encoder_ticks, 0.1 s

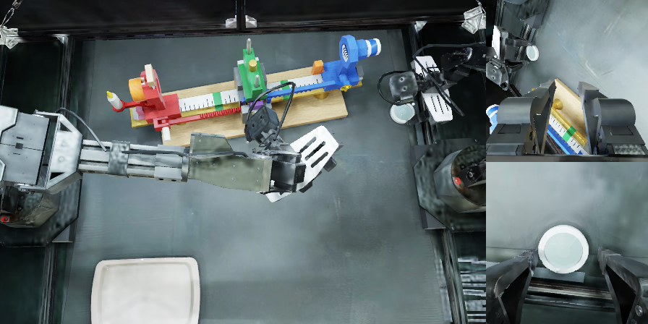R joints -81 -8 60 26 38 -108, 191 -381 19, -2 25 -97, 99 14 1, 65. L joints -4 27 -20 24 51 -139, 12 -137 191, 27 -55 -79, -46 65 -61, 24. Camera -171 13 885, 27 -1 -96, -3 -100 0
1130,1953,2733,2339,2485,820,65,1999,2356,1823,2326,2626,464,24

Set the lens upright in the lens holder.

1132,1958,2739,2341,2481,822,65,1999,2356,1823,2326,2626,464,23
